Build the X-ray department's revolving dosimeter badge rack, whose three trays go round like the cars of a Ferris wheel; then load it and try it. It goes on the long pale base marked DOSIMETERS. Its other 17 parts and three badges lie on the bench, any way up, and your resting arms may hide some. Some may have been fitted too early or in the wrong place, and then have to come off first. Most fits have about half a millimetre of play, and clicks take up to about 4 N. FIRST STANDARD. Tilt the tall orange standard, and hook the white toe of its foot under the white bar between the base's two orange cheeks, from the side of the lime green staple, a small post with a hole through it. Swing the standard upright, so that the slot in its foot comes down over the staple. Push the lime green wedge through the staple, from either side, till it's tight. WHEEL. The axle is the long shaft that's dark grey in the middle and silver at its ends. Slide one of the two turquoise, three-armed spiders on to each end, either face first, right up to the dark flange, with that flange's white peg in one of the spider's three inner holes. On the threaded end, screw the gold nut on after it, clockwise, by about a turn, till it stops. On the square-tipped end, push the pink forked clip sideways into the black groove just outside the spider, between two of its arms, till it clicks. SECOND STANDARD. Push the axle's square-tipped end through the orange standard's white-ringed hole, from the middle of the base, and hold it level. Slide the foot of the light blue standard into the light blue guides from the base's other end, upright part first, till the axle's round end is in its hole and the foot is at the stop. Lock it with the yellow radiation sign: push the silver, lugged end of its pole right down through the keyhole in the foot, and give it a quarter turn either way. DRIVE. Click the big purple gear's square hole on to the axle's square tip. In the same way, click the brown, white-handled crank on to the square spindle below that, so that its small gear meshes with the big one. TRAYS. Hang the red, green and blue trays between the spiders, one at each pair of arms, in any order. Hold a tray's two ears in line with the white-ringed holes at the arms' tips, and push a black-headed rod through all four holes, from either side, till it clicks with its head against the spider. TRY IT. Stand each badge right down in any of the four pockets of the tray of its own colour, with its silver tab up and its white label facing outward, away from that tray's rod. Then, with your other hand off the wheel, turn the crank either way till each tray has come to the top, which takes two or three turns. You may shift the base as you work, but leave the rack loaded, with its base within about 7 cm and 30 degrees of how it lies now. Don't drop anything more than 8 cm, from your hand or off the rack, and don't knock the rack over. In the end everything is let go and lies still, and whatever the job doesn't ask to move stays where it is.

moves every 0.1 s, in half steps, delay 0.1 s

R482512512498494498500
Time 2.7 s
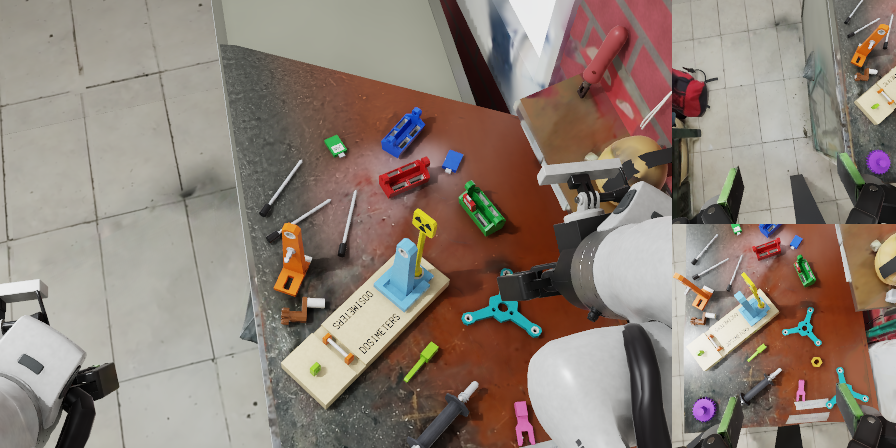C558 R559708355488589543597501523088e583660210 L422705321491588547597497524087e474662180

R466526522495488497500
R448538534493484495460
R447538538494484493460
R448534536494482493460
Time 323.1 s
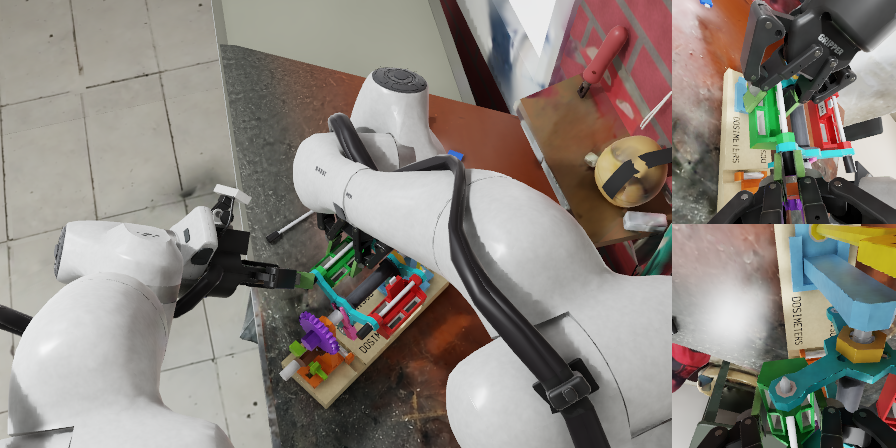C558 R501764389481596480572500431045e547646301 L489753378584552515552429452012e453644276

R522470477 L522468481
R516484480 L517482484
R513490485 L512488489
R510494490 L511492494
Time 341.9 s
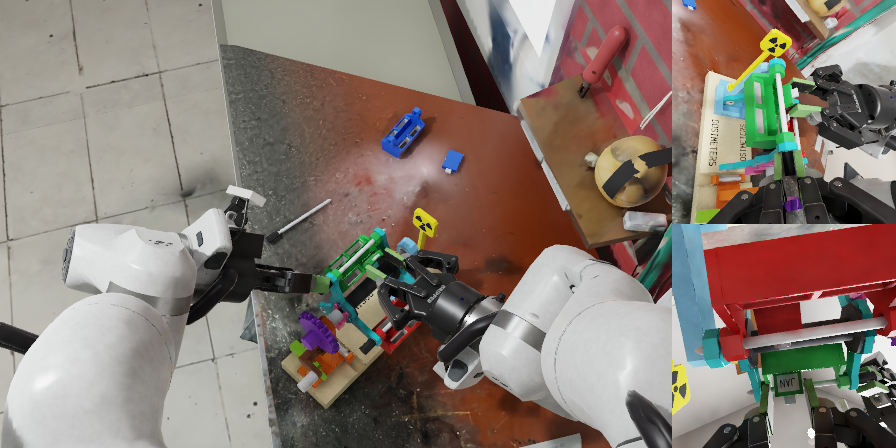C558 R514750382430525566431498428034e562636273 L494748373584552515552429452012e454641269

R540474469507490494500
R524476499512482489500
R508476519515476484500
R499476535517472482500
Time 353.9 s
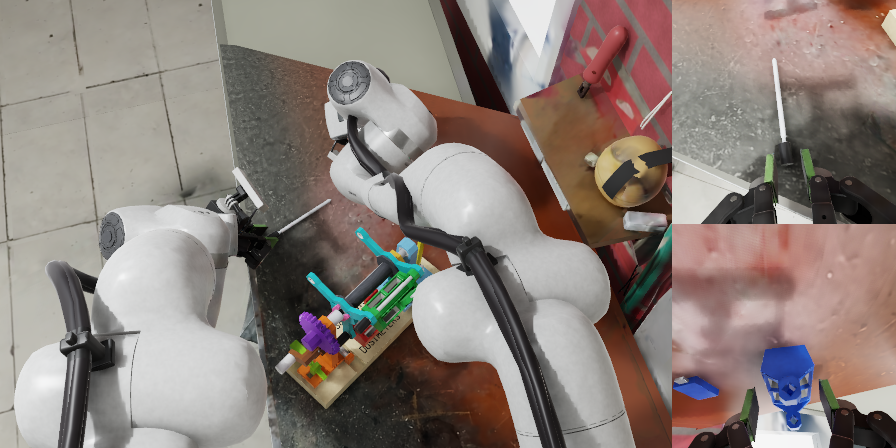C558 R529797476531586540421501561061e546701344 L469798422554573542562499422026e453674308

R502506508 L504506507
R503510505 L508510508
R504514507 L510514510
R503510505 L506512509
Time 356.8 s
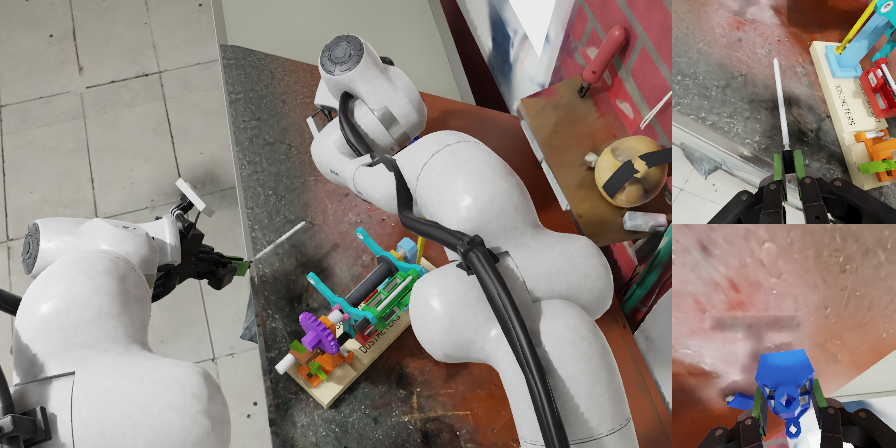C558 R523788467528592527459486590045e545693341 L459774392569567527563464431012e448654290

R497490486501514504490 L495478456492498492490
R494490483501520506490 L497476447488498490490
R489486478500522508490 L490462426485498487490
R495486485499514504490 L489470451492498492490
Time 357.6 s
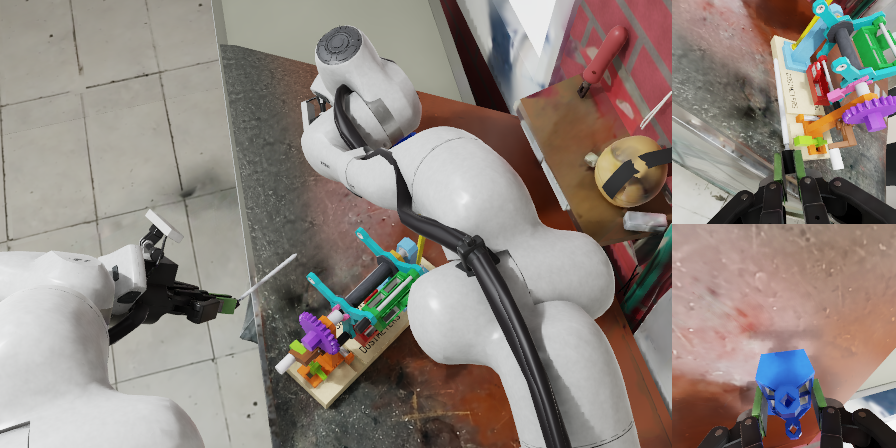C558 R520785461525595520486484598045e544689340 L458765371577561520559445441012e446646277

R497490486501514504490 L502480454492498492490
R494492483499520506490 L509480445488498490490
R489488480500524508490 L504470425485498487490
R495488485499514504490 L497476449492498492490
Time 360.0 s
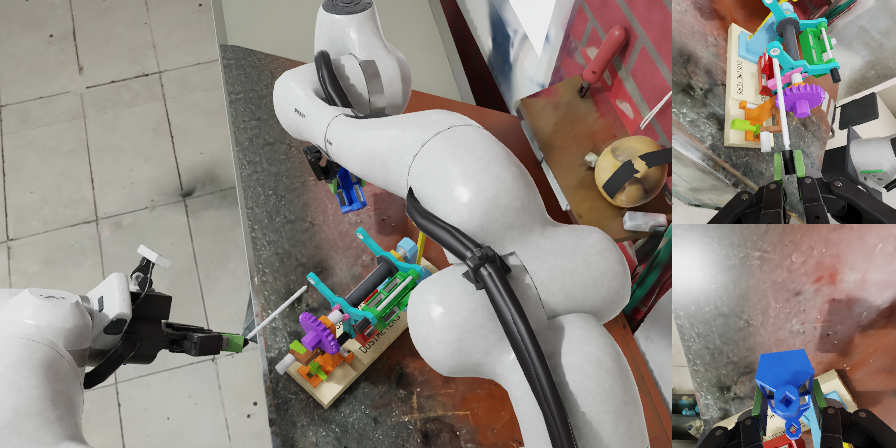C558 R501772428499598481596506526045e542675332 L464757355584552514552429452012e447640266

R485482467488536503490
R485484467488536501490
R485482467488536501490
R485482467487534499490
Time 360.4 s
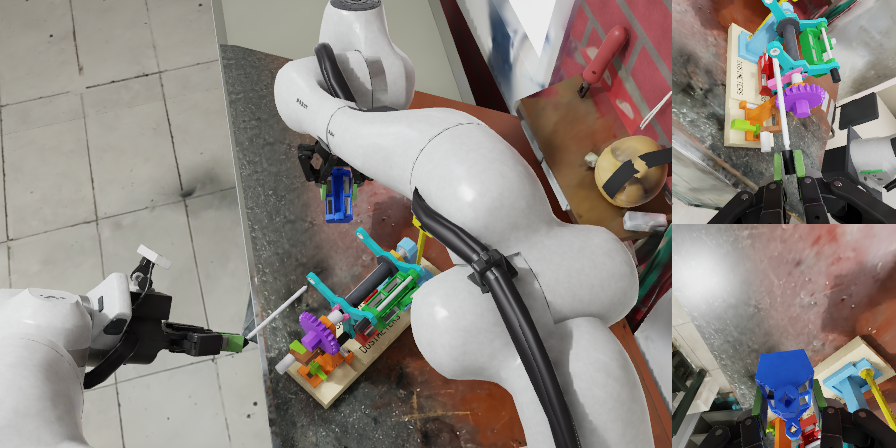C558 R497769421492596474600508499045e543672330 L464757355584552514552429452012e447640266

R483482467487534499490
R485482467487536499490
R484482465485536499490
R486480464483534498490
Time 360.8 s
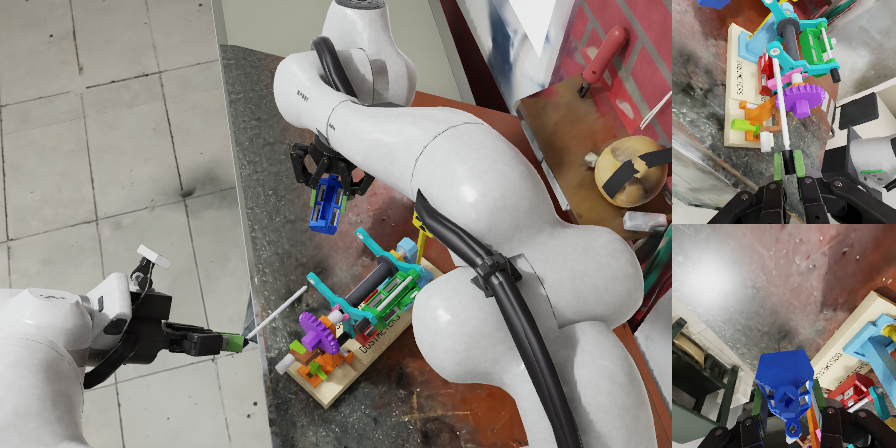C558 R494767416486594468597506476045e543670329 L464757355584552514552429452012e447640266

R483482467483534496490
R483482467483534496490
R483482467483532496490
R484480465483532496490
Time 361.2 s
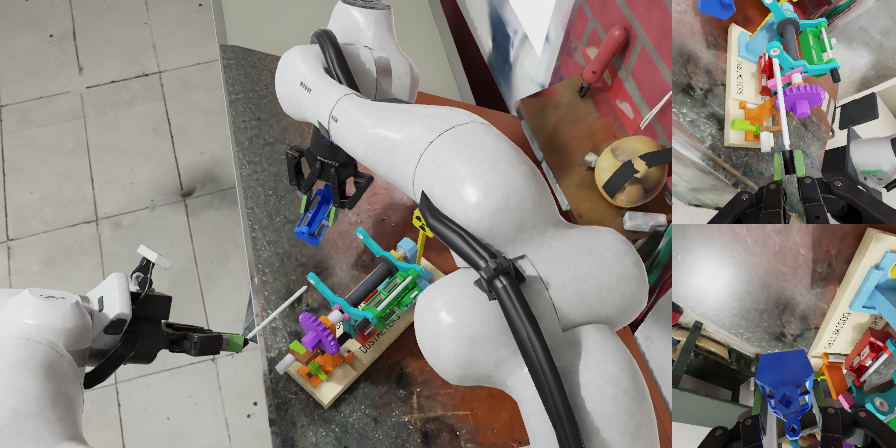C558 R489763408479589459586498449045e543668327 L464757355584552514552429452012e447640266

R484480465483532496490
R484482463483532496490
R505492464489522498490
R519502467496510499490
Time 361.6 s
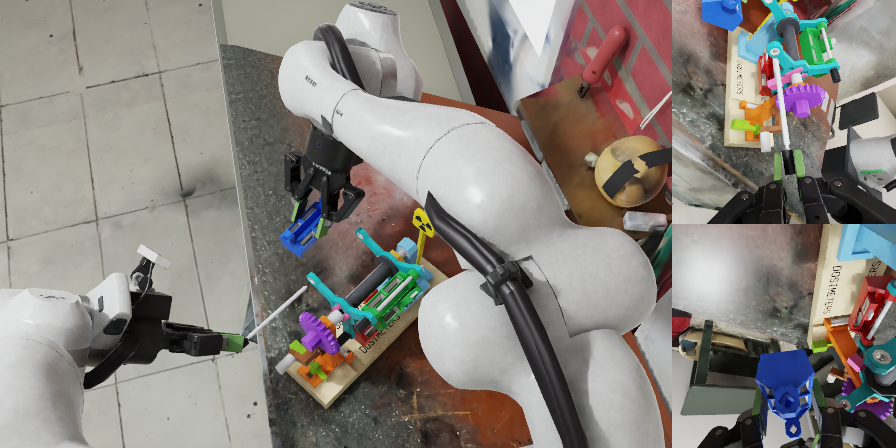C558 R487761401472585454574488434045e544665325 L464757355584552514552429452012e447640266

R524506470498506500490
R515504476
R510502488500504500490
R510500490
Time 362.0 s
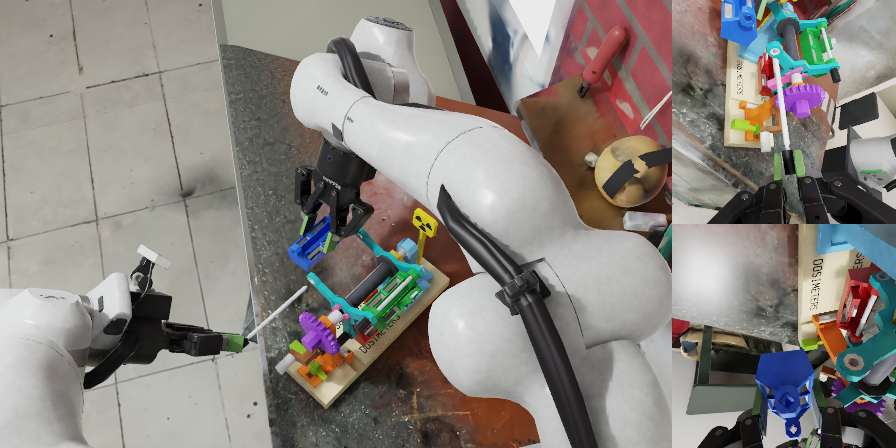C558 R490762397471584454572487432045e545661322 L464757355584552514552429452012e447640266

R510500490
R512502489
R512502489
R512500489
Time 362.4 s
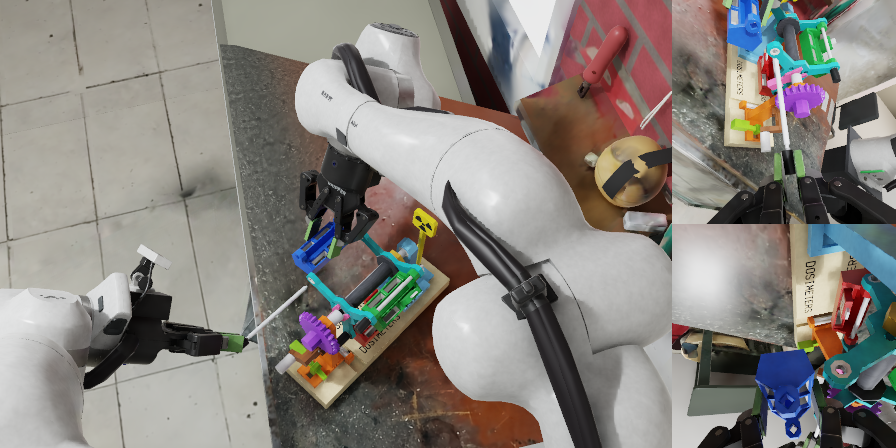C558 R492763395471584454571487431045e546659321 L464757355584552514552429452012e447640266

R512500489
R509500494
R505498497
hold
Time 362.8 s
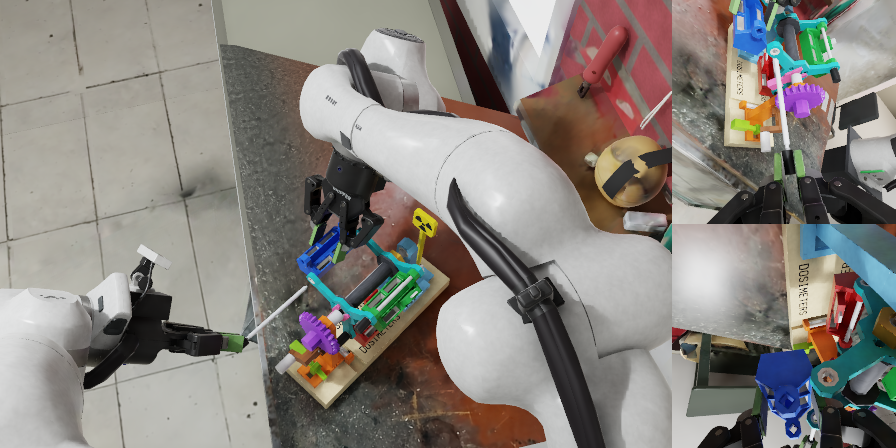C558 R493764394471584454571487431045e547658320 L464757355584552514552429452012e447640266

R502496500
hold
hold
hold
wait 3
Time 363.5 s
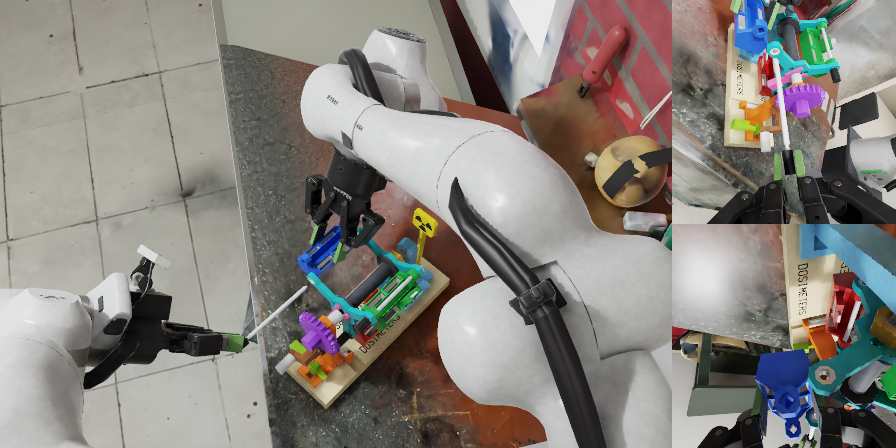C558 R493763393471584455571487431045e547658319 L464757355584552514552429452012e447640266

R505500497502496500490 L503500503
R511500494503494497490 L505500505
R512500491505488495490 L506502509502498500490
R510502492505484495490 L506502511
R505504495503490495490 L504502507
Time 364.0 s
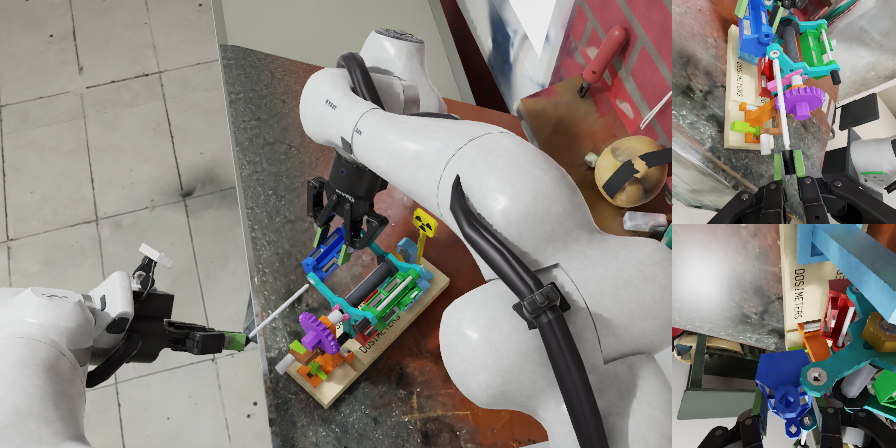C558 R495763392476586455576488436045e547657318 L465757356584552515552429452012e447640266

R505504497502496498490 L503502503
R503502495
R499500494
R501500494
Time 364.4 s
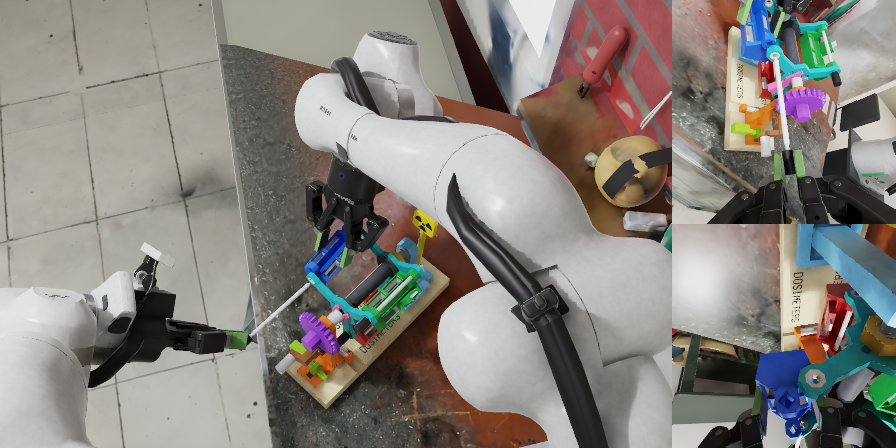C558 R496764391477586455577488438045e547656318 L465757356584552515552430452012e447640266

R503502495500504500490
R507504492498508500490
R506504490497510503490
R508502492497508503490
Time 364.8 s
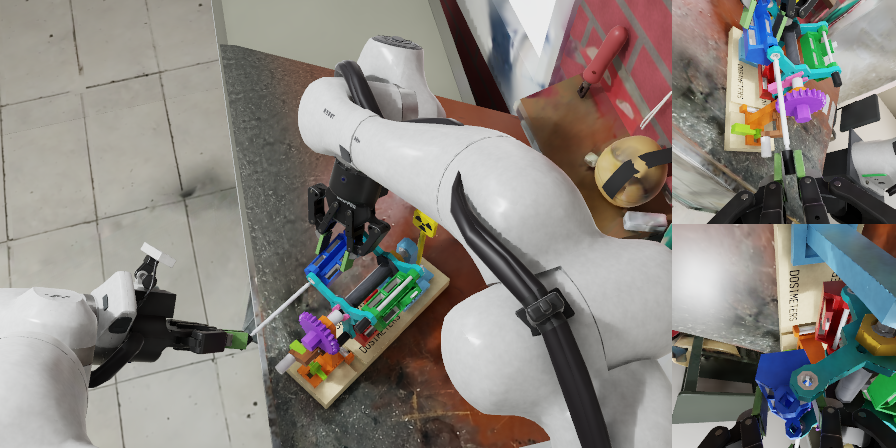C558 R496764390475586455575488435045e547655317 L465757356584552515552429452012e447641266

R511504494498508500490
R509502494500506500490
R507502492500506500490
R503502495
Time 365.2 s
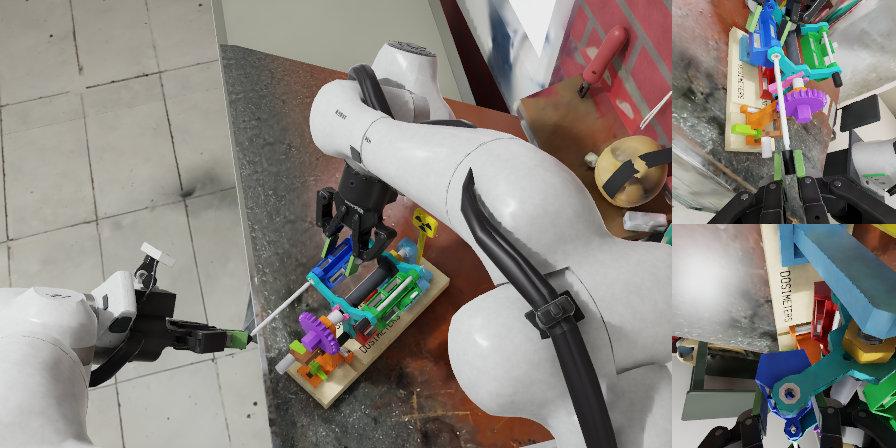C558 R498765388472585456572488431045e549654316 L465757356584552515552430452012e447641266

hold
hold
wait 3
L500502500502500498490
R498500502502500500490 L500504500
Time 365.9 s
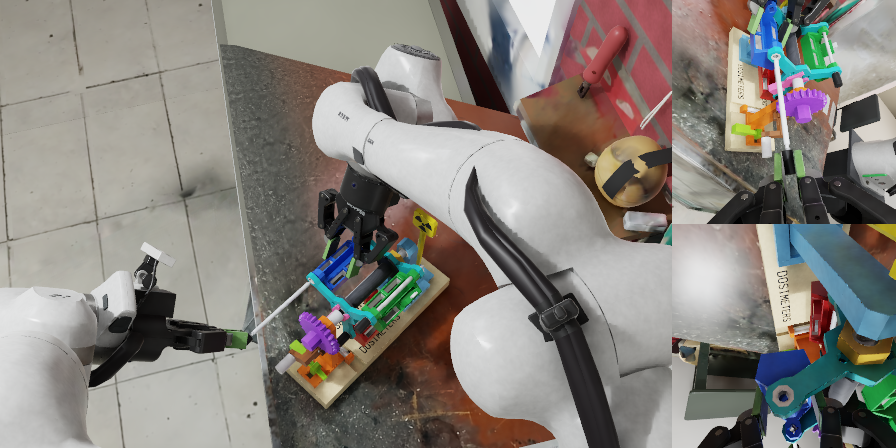C558 R498765388472585456571488431045e549654315 L465757356584551515552429452012e447641267

L500504500
hold
hold
hold
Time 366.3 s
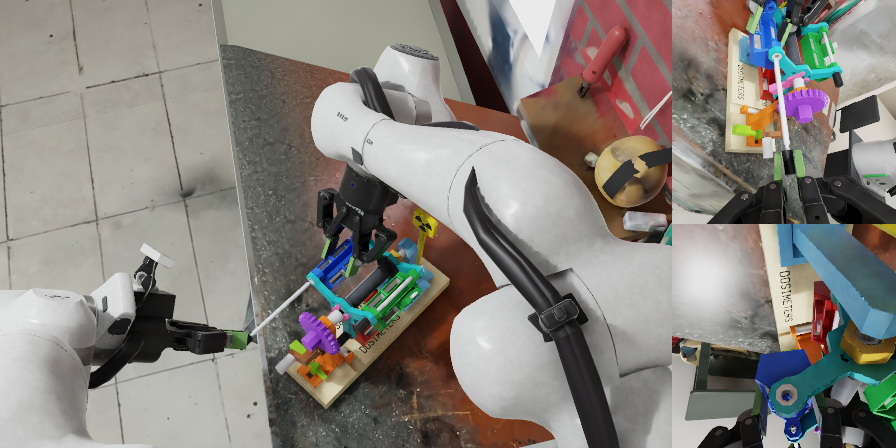C558 R498765388472585456571488431045e549654315 L465757356585551515551429451012e447641267

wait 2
L503498503
L506500507
L508500510
L508502510
L508502510
L508502510
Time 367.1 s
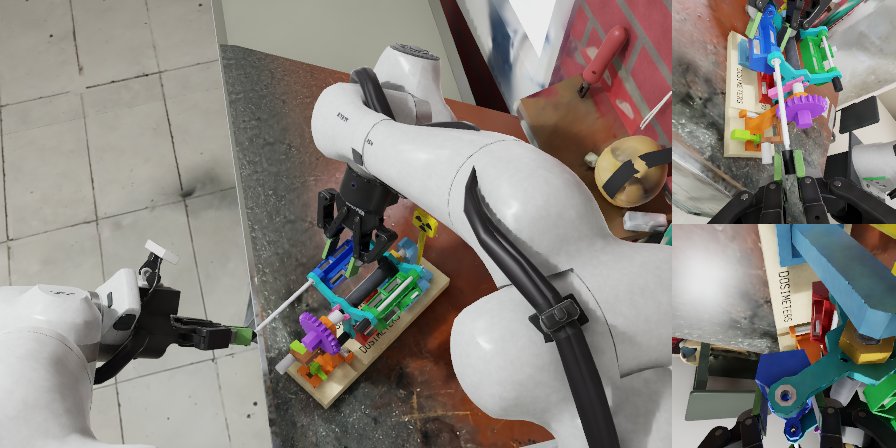C558 R498765388472585456571488431045e549654315 L467757358585551516551429451012e447641268

L509502512
L509502512
L509504512
L509502512
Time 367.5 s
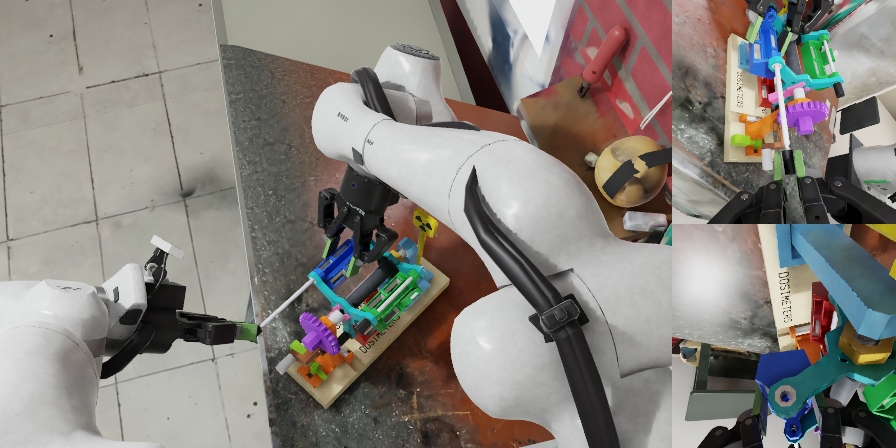C558 R498765388472586457571488431045e549654315 L468757359585551515551429451012e448641269

L509502512
L509502512
L509502512
L509502512
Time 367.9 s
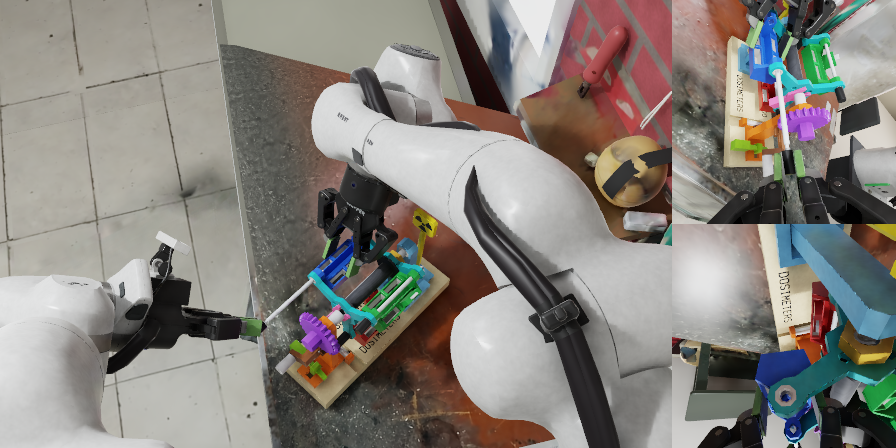C558 R498765388472586456571488431045e549654315 L470757361585551515551429451012e448642269

L509502512
L509502512
L509502512
L511502512
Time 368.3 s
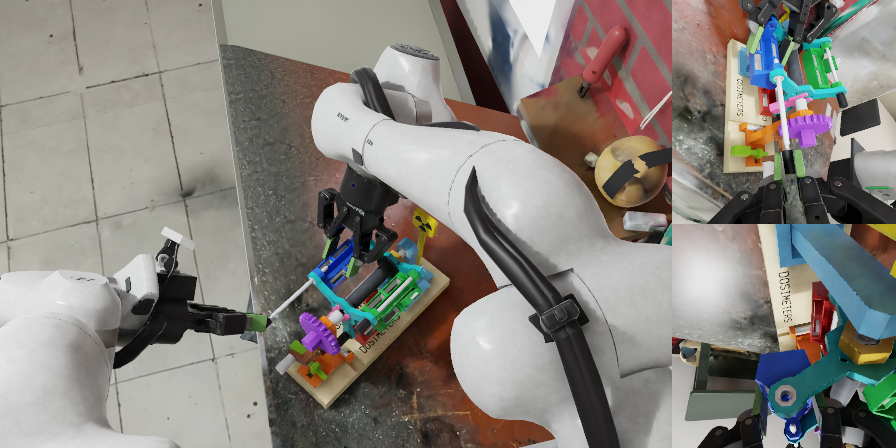C558 R498765388472586456571488431045e549654315 L472757363585551515551429451012e448642270

L509502512
L509502512
L509502512
L509502512
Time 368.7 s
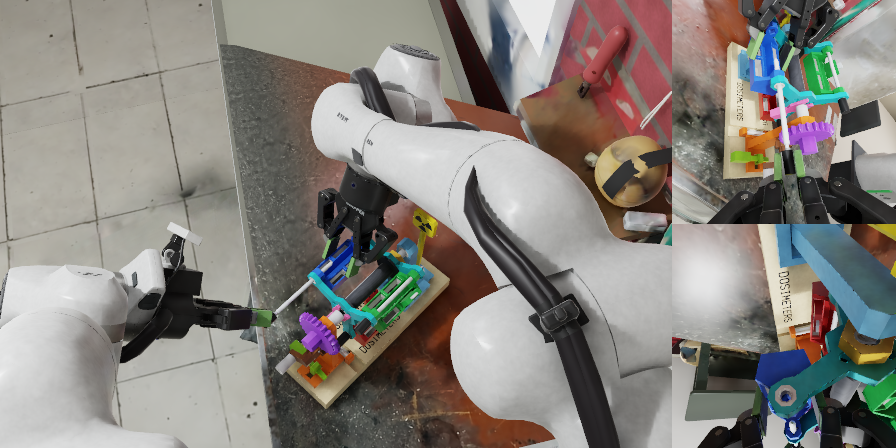C558 R498765388472586456571488431045e549654315 L474757365585551515551429451012e449642271

L509502512
L511502512
L511502512
L509502512
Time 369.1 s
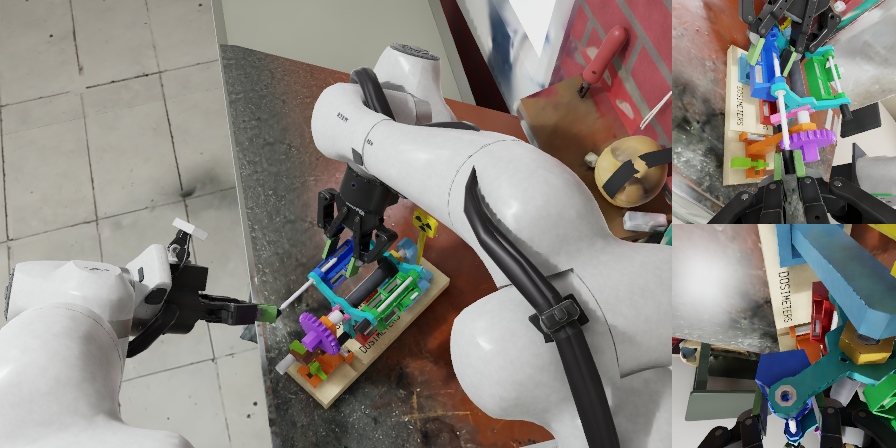C558 R498765388472586456571488431045e549654315 L475757367585551516551429451012e449643272

L509502512
L509502512
L511502512
L509502512
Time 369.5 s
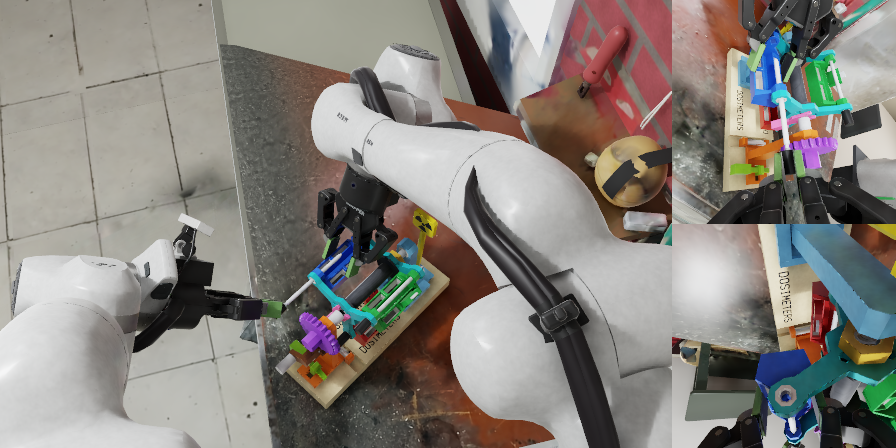C558 R498765388472586456571488431045e549654315 L477757368585551515551429451012e449643273

L509502512
L509502512
L511502512
L511502514
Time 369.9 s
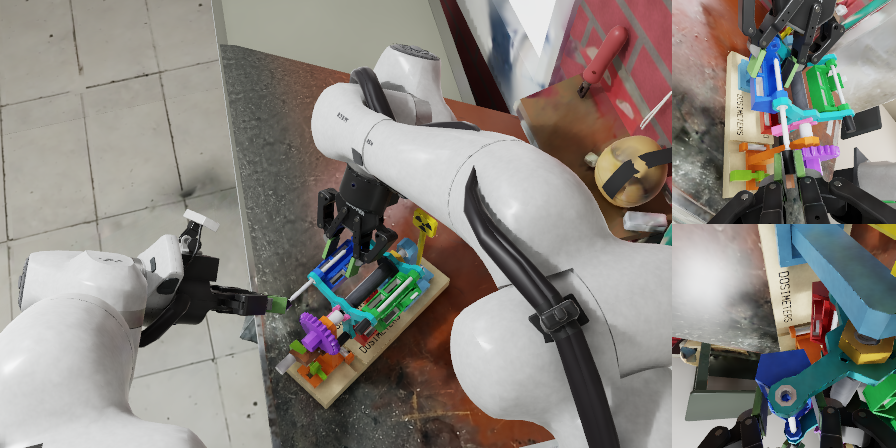C558 R498765388472586456571488431045e549654315 L479757370585551515551429451012e450644274

L509502512
L509502512
L509502512
L509502512
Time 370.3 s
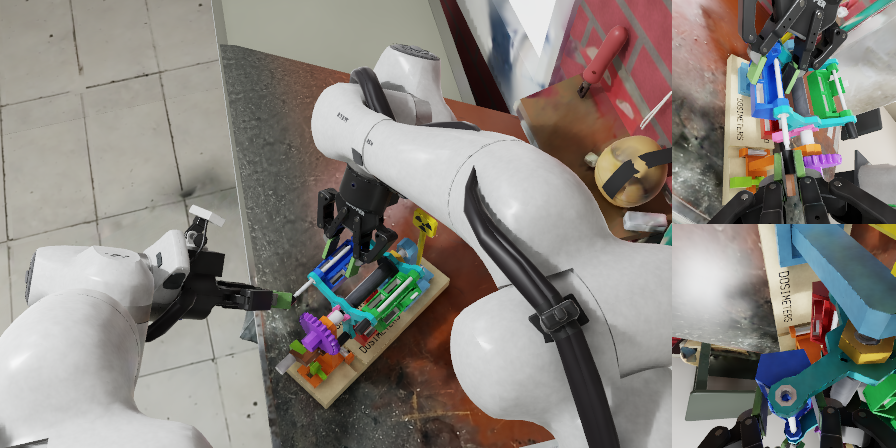C558 R498765388472586456571488431045e549654315 L480757372585551515551429451012e450644275

L509502514
L509502512
L511502514
L509500512
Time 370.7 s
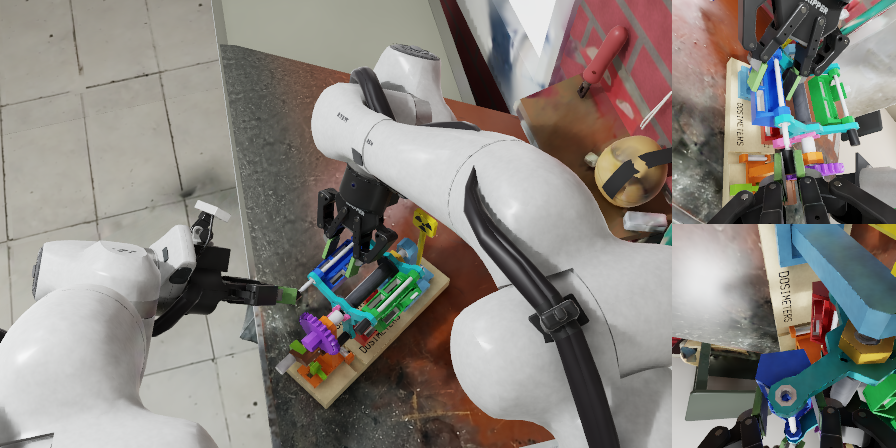C558 R498765388472586456571488431045e549654315 L482757374585551515551429451012e451645276

L509500512
L509502512
L511502514
L514502515
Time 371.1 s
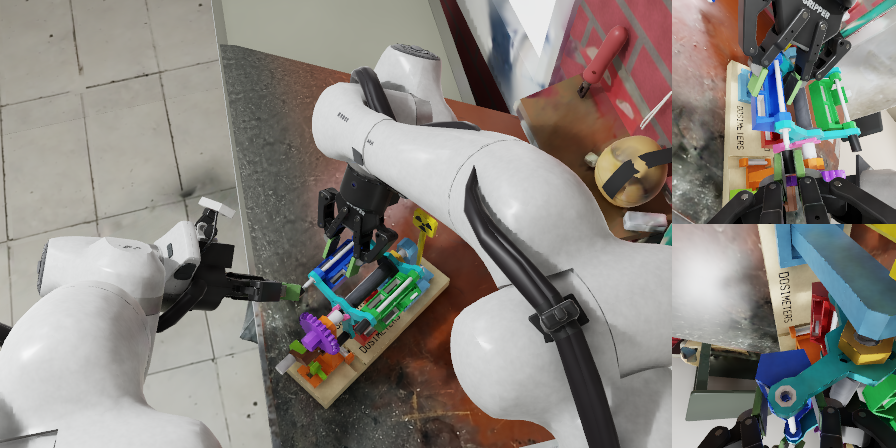C558 R498765388472586457571488431045e549654315 L484757376585551515551429451012e451645277

L511502512
L509502512
L509502512
L511502514
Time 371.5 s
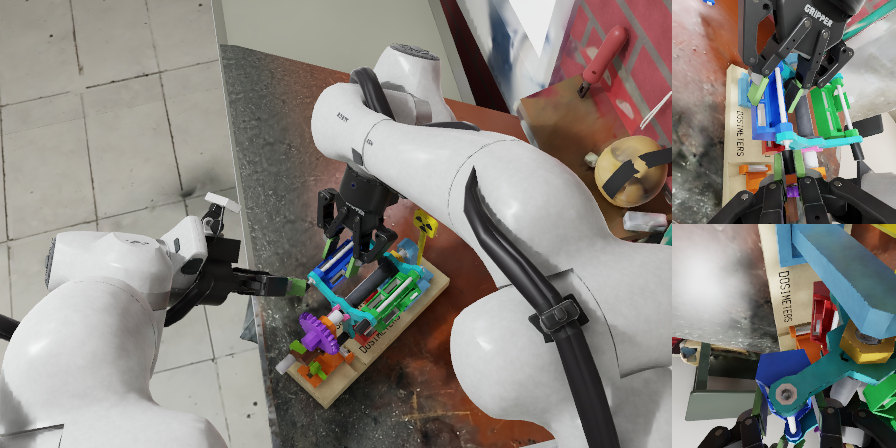C558 R498765388472586457571488431045e549654315 L485757377585551515551429451012e451646278

L511502514
L511502514
L506502509
L503500505
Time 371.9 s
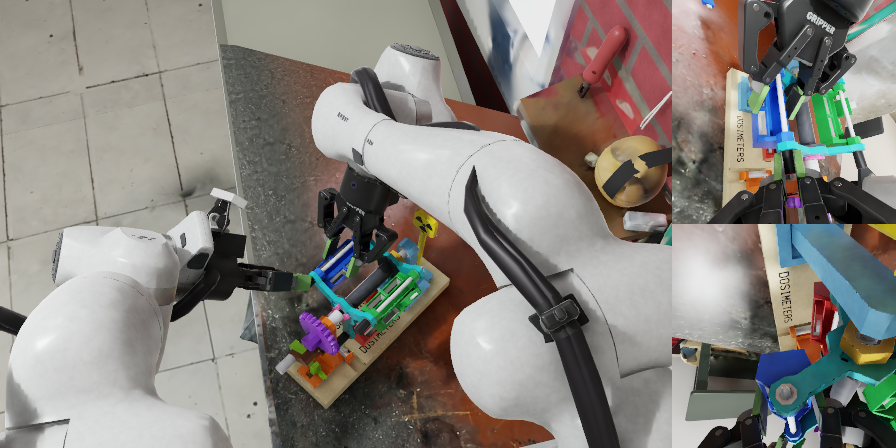C558 R498765389472586457571488430045e549653315 L487757379585551515551429451012e452646279

L503500505
L503500505
L503502505
L503500505
L503500505
L503500505
R505486493 L506488499
R510472490 L511474494
R517462482 L517462486
R522464479 L521464483
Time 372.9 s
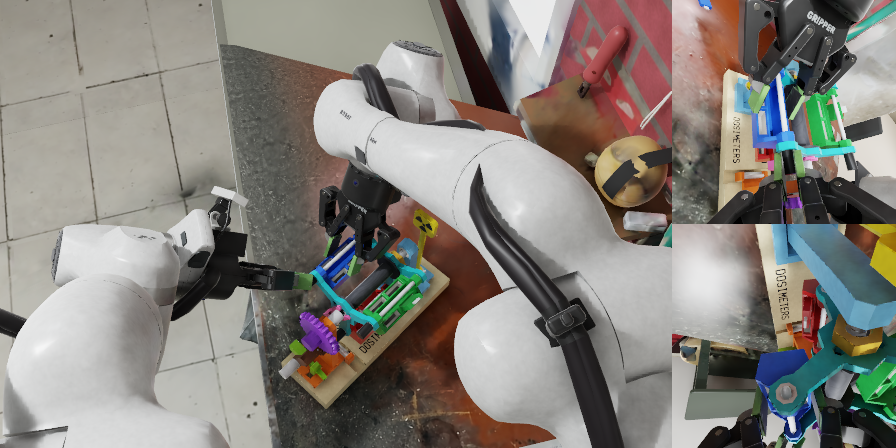C558 R500761387472585456571488431045e550651313 L488753377585551515551429451012e452644276

R524474476 L522474481
R525478476 L524476480
R525482476 L524482480
R522488479 L523488483
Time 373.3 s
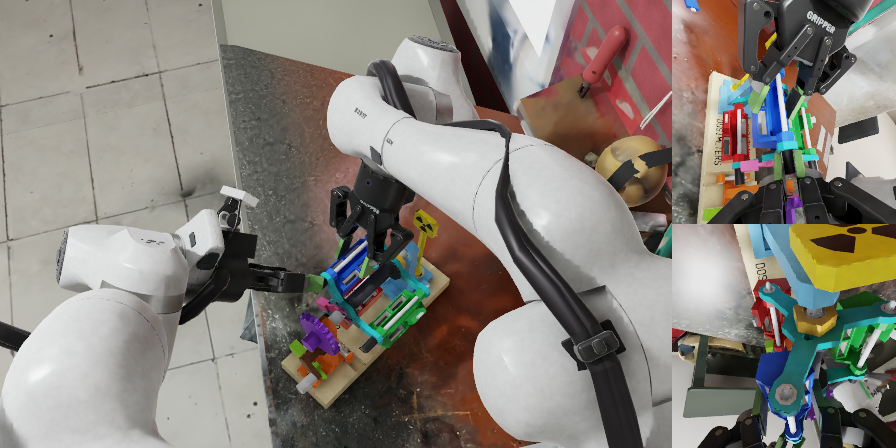C558 R504756383472585456571488431045e553648308 L493748373585551515551429451012e454641270

R519494482 L517492486
R514496487 L512494491
R512498489 L513496493
R512500489 L513498493
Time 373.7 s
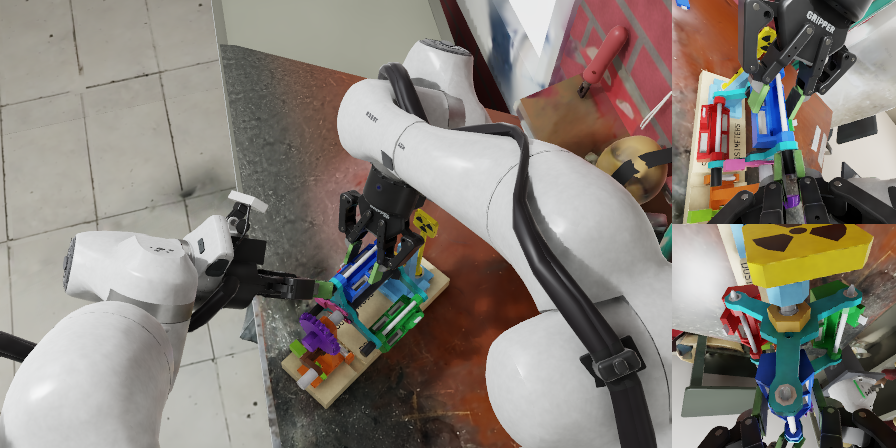C558 R507755380472585456571488431045e554646305 L495747370585551515551429451012e454640266

R514500487 L515498493
R515500486 L514498491
R512500489 L513498493
R507502492 L508500498
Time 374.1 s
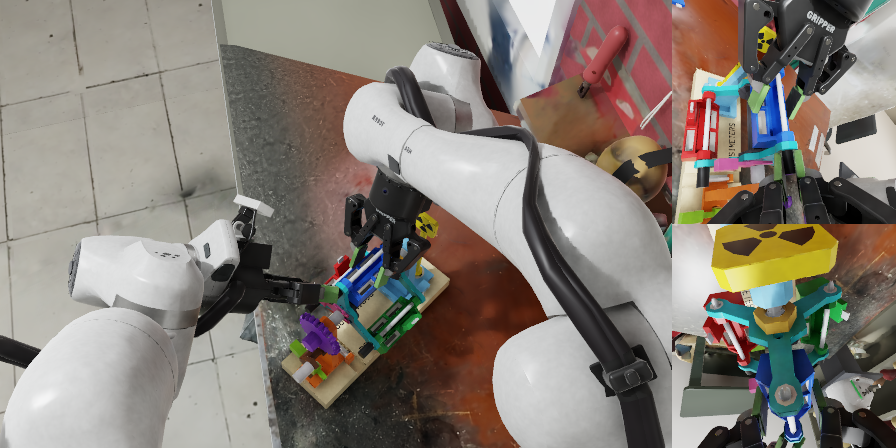C558 R509754378472585456571488431045e555645303 L497747368585551515551429451012e455639265

R505502497 L504500501
R503502497
R503502497
R503502497
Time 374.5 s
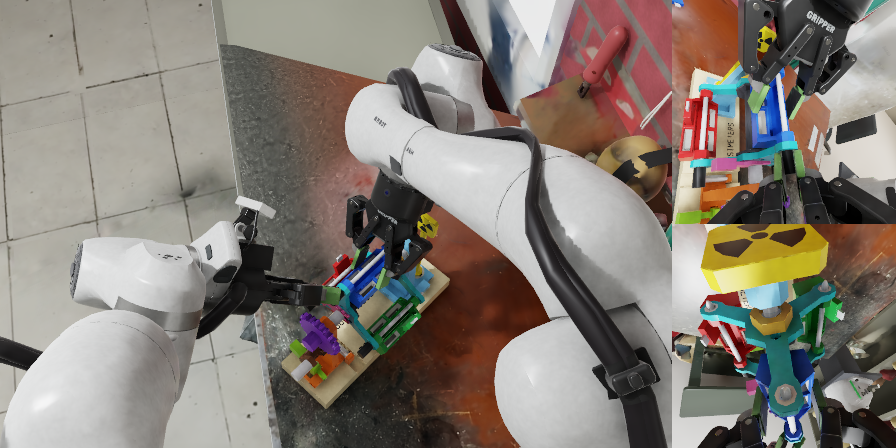C558 R509754378472585457571488431045e556644303 L498747368585551515551429451012e455639264

R503502497
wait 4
R502500500 L500500502
R502500500500500500514 L500500500500500500514
R502500500500500500510 L500498500500500500514
R502500500500500500510 L500498500500500500514
L498500498500500500506
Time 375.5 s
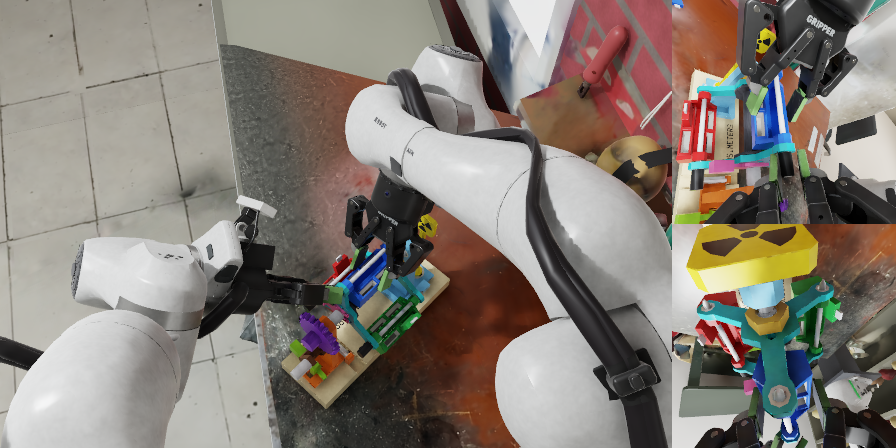C558 R509754378472585456571488431052e556644303 L498746368585551516551429451023e455639264

R509478514 L476490495
R515458523 L457478491
R523440530 L438474487498504502500
R527440531502498498500 L436480489497506505500
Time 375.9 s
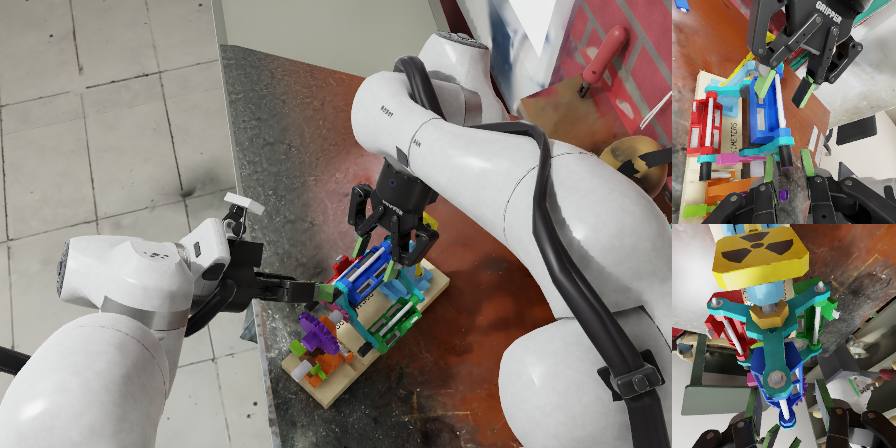C558 R512747381471586457571489431055e557644302 L491743368584551516552430451026e454639264

R537448531505496495500 L448514505493512514500
R547452529509494494500 L459542519490516521500
R542464522509496496500 L475550524492514518500
R544468523509494496500 L474544522493514516475
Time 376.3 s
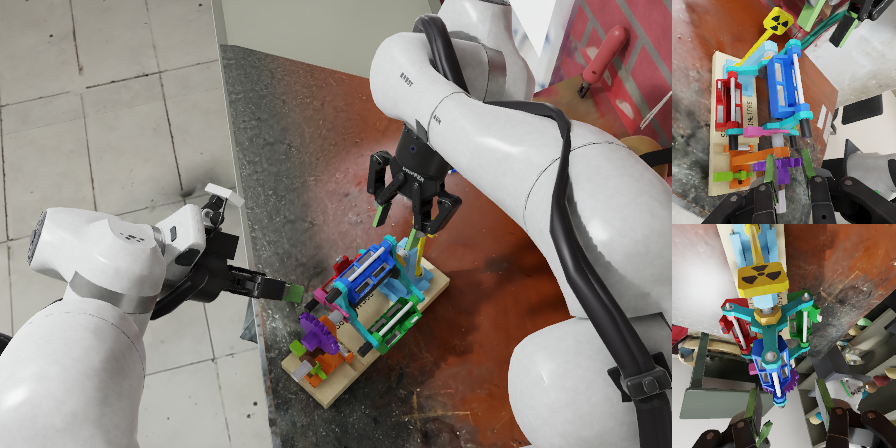C558 R520737387475589461573491432055e559643301 L483749371579561506555433450026e452641268

R547470529511492494500 L468540515491514516475
R557464535513494493500 L466546522490516519478
R537474521507496496500 L477532515494510511488
R531500528507496494489 L482532510494510511500
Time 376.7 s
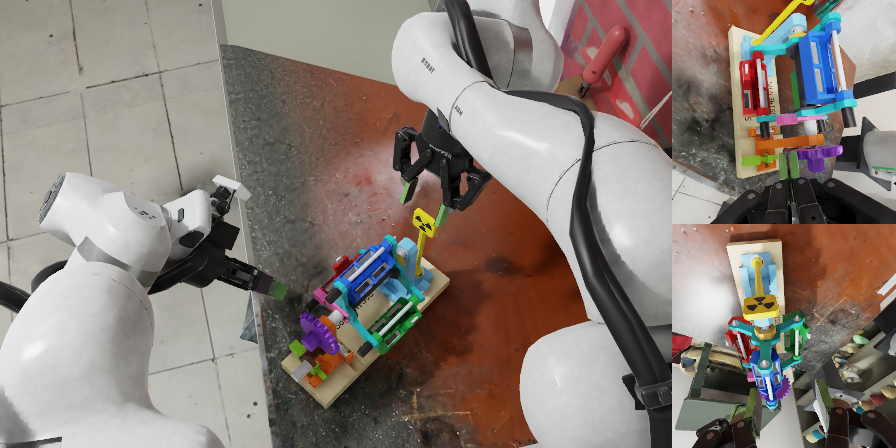C558 R529731393480592467575493434055e560643301 L478757375572569496558437448001e452646278

R533522548510494492489 L479538505493512516500
R545530564515492493492 L474554514490516521500
R529516539507494496500 L482536512493510514500
R524518536507496496500 L490534502493510514499
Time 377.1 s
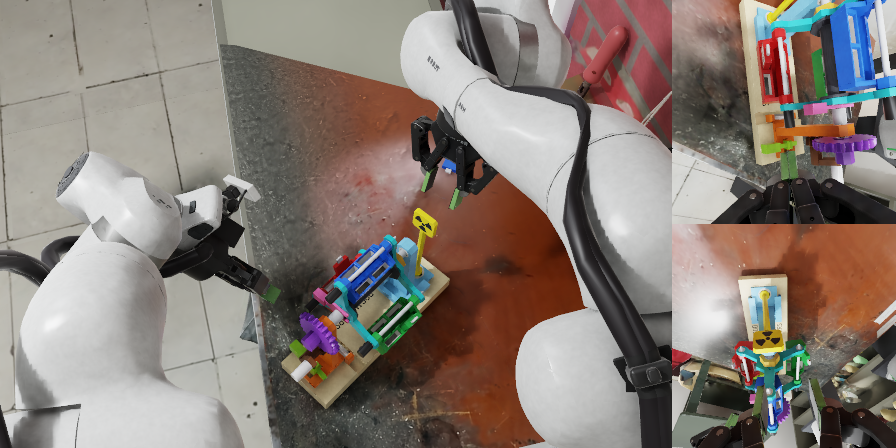C558 R536735402485595473578495437043e560644304 L475765377564576488560441446001e453650285

R526526545511494494500 L494544491493512516499
R537540559513494493500 L500562492492516518499
R525528540507496496500 L498546498495510513499
R523522540507496496500 L493538497493510514499
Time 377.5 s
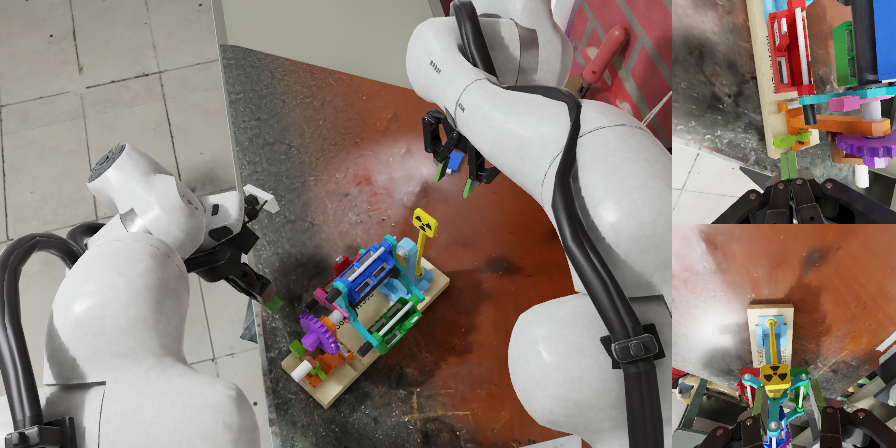C558 R541741410489597479580496440044e559647308 L475775376554581479561445443001e455654290

R527526547511494494500 L492542493493512516499
R537540559513494493500 L498562492490514519499
R525530540507496496500 L498544498493508514499
R517526539507496496500 L495532495494508511499
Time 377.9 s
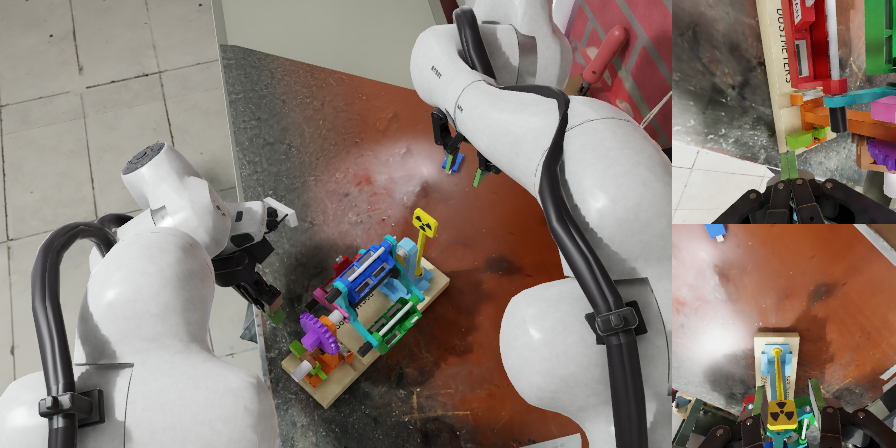C558 R547748419493599486582498443044e559650313 L476784375544585471562448441001e458658295

R515534548511494494500 L494532491495510513499
R519552559513494493500 L501550487493512516499
R515538540507496496500 L502538498496508511499
R508530537507496496500 L499520494
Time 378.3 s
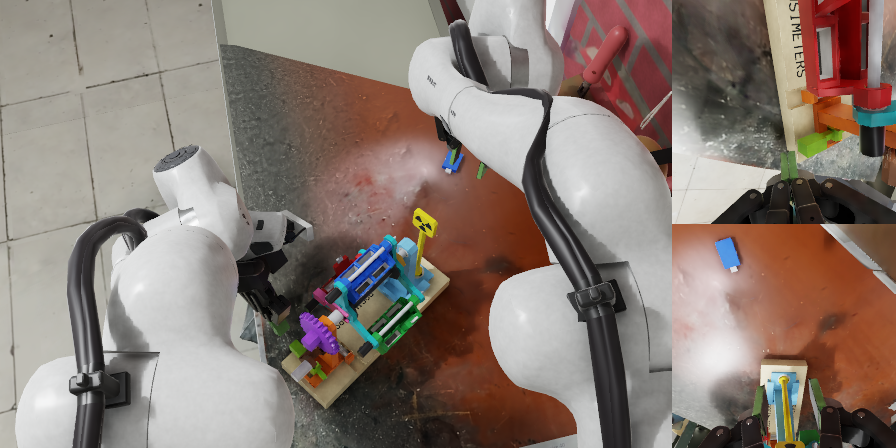C558 R550756428497600492584499446044e558654318 L477791373535588466562452438001e461661298

R503536544511496495500 L497510488
R504558556513494493500 L506516480
R504542538509496494500 L505514487
R504532538507496496500 L502506491
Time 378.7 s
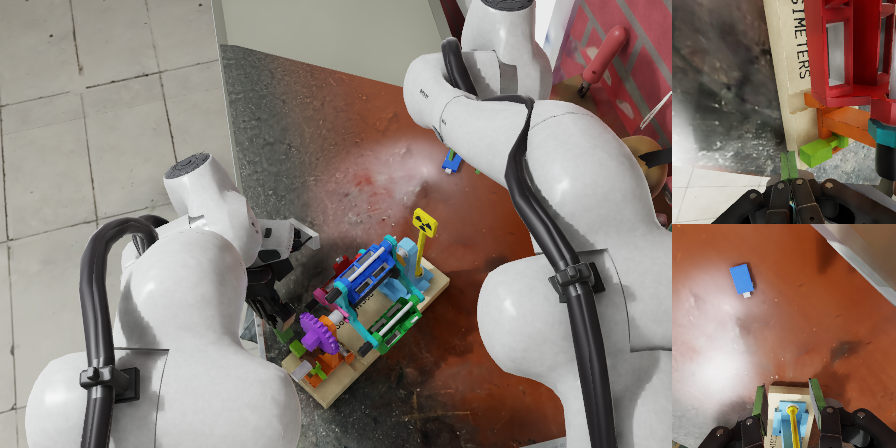C558 R551764436501600500586499449044e556659323 L479794371534588466562452438001e462662298

R503536542511494495500 L500500492
R506558556513494493500 L502502489
R504544538509496494500 L502502489e491496496
R502532538507496496500 L499502494
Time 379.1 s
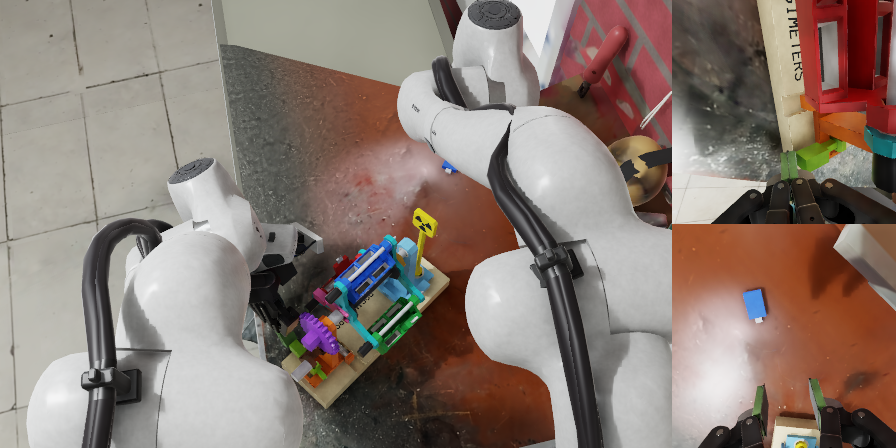C558 R551773445504600507588500452044e555665328 L480794370534588466562452438001e462661298

R503534544509496496500 L496500493
R506558556513494493500 L496500493
R505546540509496494500 L498500492
R502534538509496496500 L498500492
